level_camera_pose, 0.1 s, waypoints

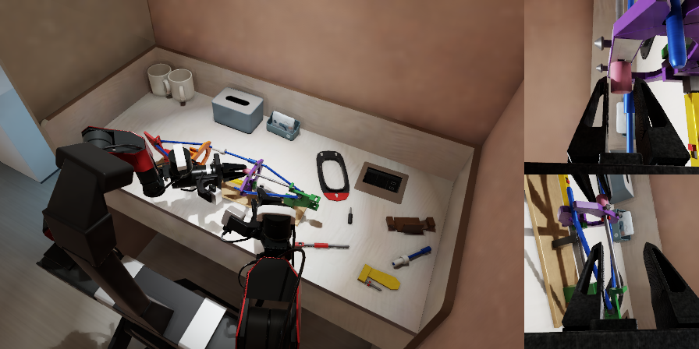R -11 689 549, -25 21 94, 32 -90 29, 29. L -50 746 686, 98 4 19, -3 100 -8, 17. Camera 854, 0 74 67, 100 0 0
R497672387475521594532410529029 L487686422598504519497600492017

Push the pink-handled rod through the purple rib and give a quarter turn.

R506674385490521597549416523044 L483686421598506519496600491026
